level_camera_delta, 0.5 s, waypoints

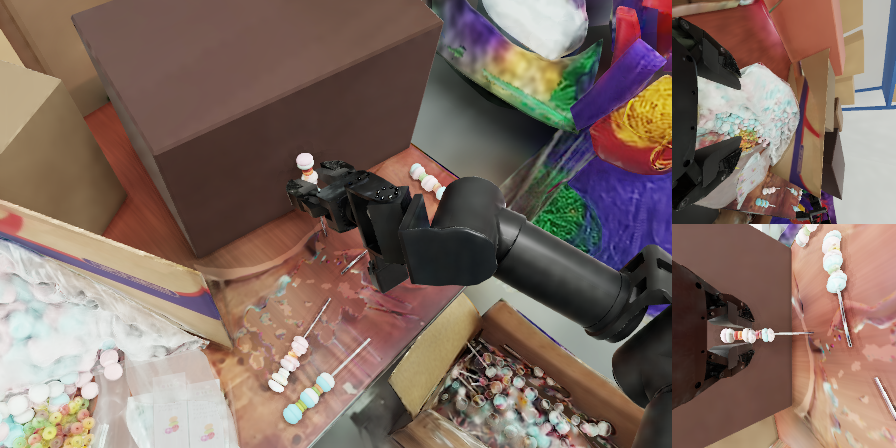R -11 723 472, -44 61 66, -83 0 -55, 28. L -492 587 -63, 3 58 82, 100 0 -4, 82. Camera 853, 4 88 47, 100 -4 0

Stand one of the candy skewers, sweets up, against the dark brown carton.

R500501500500500500515
